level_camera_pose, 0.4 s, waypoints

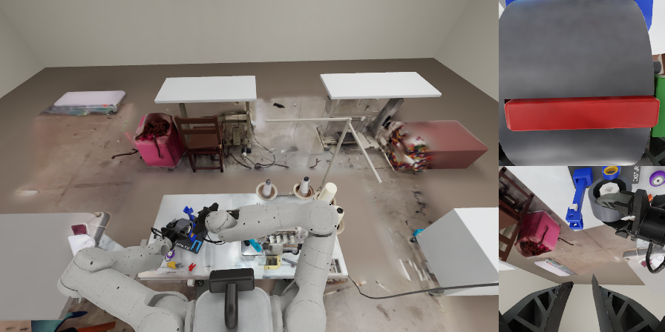R -250 838 446, -60 62 50, -55 13 -82, 23. L -379 1061 523, 29 41 86, -95 1 32, 56. Camera 1216, -2 75 66, 100 2 0
R437710362440562550445513418023 L405765381529541586405501532056

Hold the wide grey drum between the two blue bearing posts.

R437710362440562550445513418024 L406769380529541586405501532043
